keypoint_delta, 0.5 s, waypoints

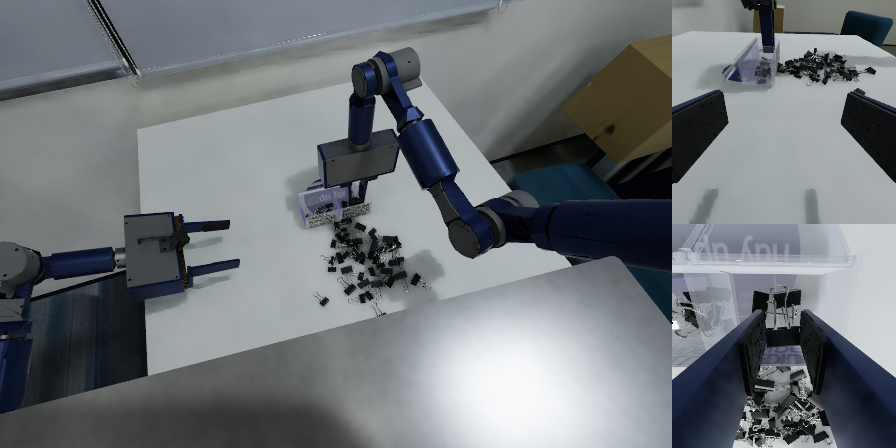R 43 608 445, 0 100 0, 96 0 29, 24. L -219 570 302, 87 35 34, 36 0 -93, 86. Base. Head -14 58. Camera 655, 0 85 52, 100 0 0

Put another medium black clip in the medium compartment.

R500506500485500495514500504 L500500500500500500499500500 B500500500 E500499
